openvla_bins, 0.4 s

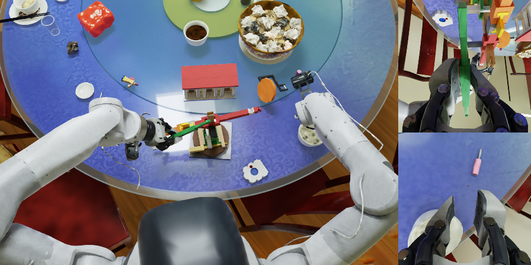R 428 -106 1137, 36 -17 92, 85 -34 -40, 26. L -69 14 925, 60 15 78, -19 -93 33, 12. Camera 1139, -1 -36 -93

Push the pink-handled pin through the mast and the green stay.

150 125 152 118 129 165 54 128 128 128 128 128 128 0
